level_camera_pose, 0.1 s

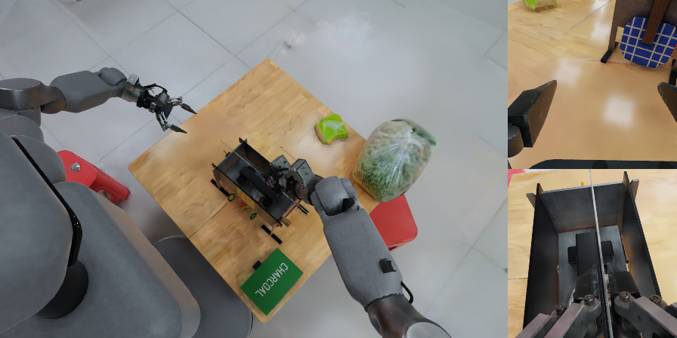R 31 894 349, -52 72 47, 68 1 73, 11. L -233 988 588, 87 38 -31, -31 -5 -95, 87. Camera 1111, 0 93 38, 100 0 0
R508723337448572547568501573011 L442747397587538469469495405087

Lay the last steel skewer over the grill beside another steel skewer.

R519719341456578544569498573012 L442747397587538469469495405088
